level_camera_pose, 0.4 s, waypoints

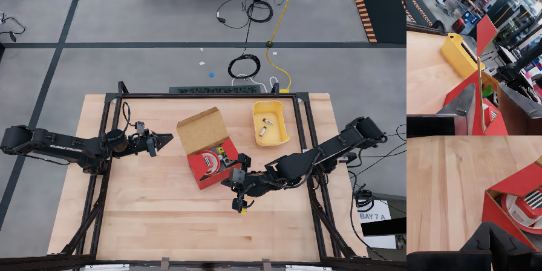R 59 830 193, -74 67 12, 17 0 99, 0. L -138 827 365, 94 12 32, 30 -72 -62, 20. Camera 1032, -1 91 41, 100 2 0
R515708298426567512517500599000 L465707341594512532530428438020

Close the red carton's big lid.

R515708298426566512516500599000 L465708343594511531528422444021
